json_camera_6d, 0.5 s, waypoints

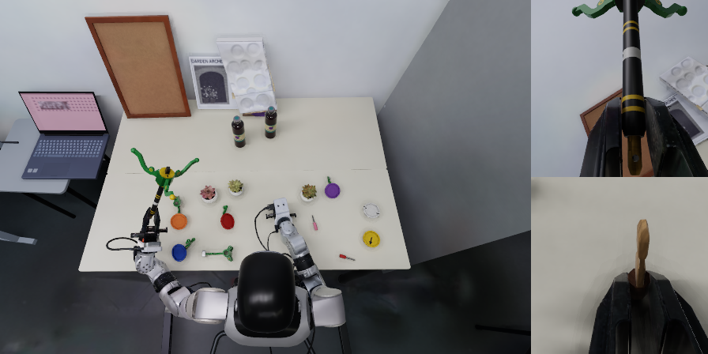R 44 109 1085, -23 -52 82, 97 -23 12, 13. L -341 103 826, 25 -95 -21, 83 10 54, 15. Camera 1030, 1 -44 -90
{"right": {"position": [0.044, 0.109, 1.085], "rotation": [-0.123, -0.822, -0.556, 0.966, -0.226, 0.121], "gripper": 0.013}, "left": {"position": [-0.341, 0.103, 0.826], "rotation": [0.495, 0.307, -0.813, 0.833, 0.098, 0.545], "gripper": 0.015}}

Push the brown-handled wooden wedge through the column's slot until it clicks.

{"right": {"position": [0.046, 0.107, 1.082], "rotation": [-0.122, -0.823, -0.555, 0.968, -0.222, 0.117], "gripper": 0.000}, "left": {"position": [-0.341, 0.103, 0.826], "rotation": [0.495, 0.306, -0.813, 0.833, 0.098, 0.544], "gripper": 0.000}}
